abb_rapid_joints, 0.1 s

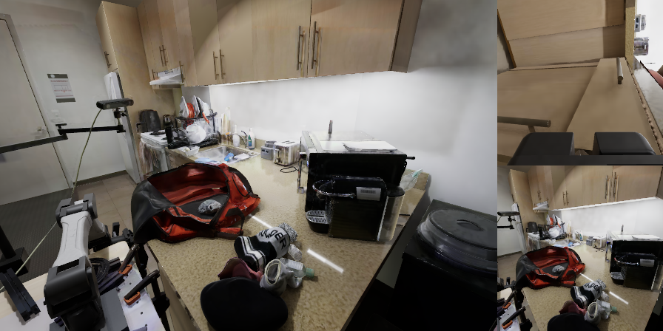R joints 81 170 104 2 73 -20, 233 415 25, 97 -2 -26, 26 -13 96, 0. Camera 83 -510 689, 63 70 -35, 73 -68 -4
MoveAbsJ [81.2,170.4,104.3,2.2,73.1,-20.1], vmax, fine, tool0;
g_MoveTo 0.0;

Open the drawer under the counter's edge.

MoveAbsJ [80.3,172.3,107.8,18.6,68.2,-28.5], vmax, fine, tool0;
